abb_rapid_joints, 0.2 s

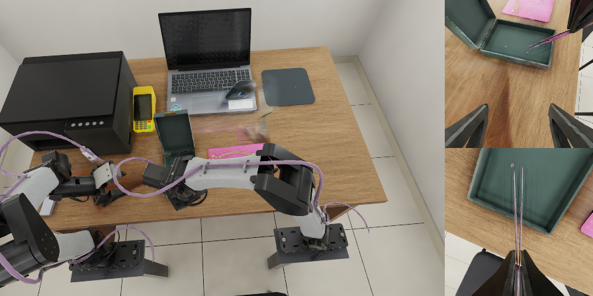R joints 71 116 83 -51 6 40, 149 60 64, 13 7 -99, 49 -87 1, 5. L joints 23 76 33 -52 50 95, 199 254 99, 25 -73 -64, -94 -33 1, 60. Camera -112 -42 858, 47 -2 -88, -8 -100 -2
T_ROB_R: MoveAbsJ [70.6,115.5,82.7,-51.1,6.2,40.5], vmax, fine, tool0;
T_ROB_R: g_MoveTo 5.2;
T_ROB_L: MoveAbsJ [22.7,76.0,32.9,-51.6,49.8,95.4], vmax, fine, tool0;
T_ROB_L: g_MoveTo 60.0;

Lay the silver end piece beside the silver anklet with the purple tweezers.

T_ROB_R: MoveAbsJ [71.4,116.4,83.0,-49.4,6.8,42.8], vmax, fine, tool0;
T_ROB_R: g_MoveTo 4.4;
T_ROB_L: g_MoveTo 59.7;
